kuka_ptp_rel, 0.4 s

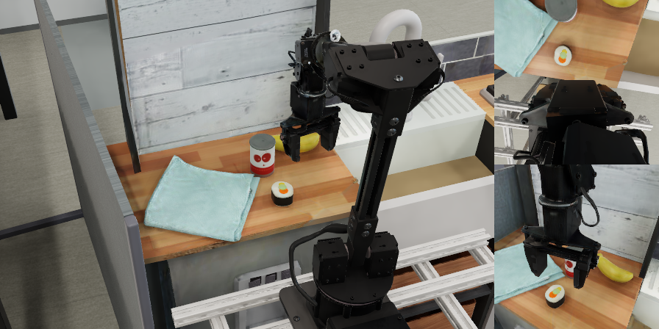R joints -8 -8 34 0 67 -19, 227 -33 116, -7 1 -100, 17 -98 -2, 50. Camera -477 285 710, 74 -23 -63, -30 -95 -1

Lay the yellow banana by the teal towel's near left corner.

PTP_REL {A1 -2.56, A2 14.97, A3 -13.38, A4 0.36, A5 -3.81, A6 -38.77}
